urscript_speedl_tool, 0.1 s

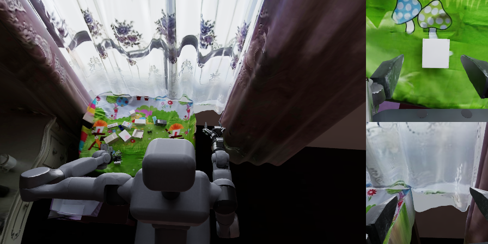R 228 1233 707, -6 25 97, 100 -2 7, 88. L -445 1414 505, -4 94 34, 99 0 11, 71. Camera 1621, 2 87 50, 100 -2 0

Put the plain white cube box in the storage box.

speedl(in_tool([0.000, 0.000, 0.000, 0.00, 0.00, 0.00]), a=5) # right
rq_move(0) # right
speedl(in_tool([-0.002, 0.004, 0.024, 0.00, 0.00, 0.00]), a=5) # left
rq_move(49) # left
